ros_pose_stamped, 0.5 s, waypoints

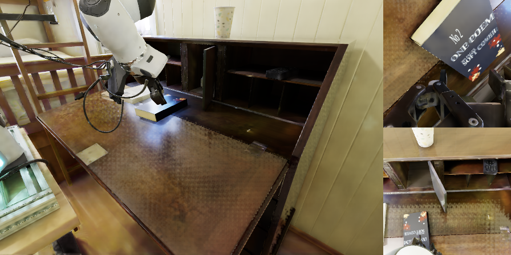R 467 -155 73, 60 24 -76, 40 74 54, 60. Camera 71 -670 285, 64 60 -47, 68 -73 -1
pose: {position: {x: 0.4668, y: -0.1553, z: 0.0730}, orientation: {x: 0.286, y: 0.895, z: 0.219, w: 0.265}}
gripper: {position: 0.0603}

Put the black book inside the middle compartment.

pose: {position: {x: 0.3870, y: -0.1263, z: 0.0612}, orientation: {x: 0.520, y: 0.705, z: 0.382, w: 0.295}}
gripper: {position: 0.0599}
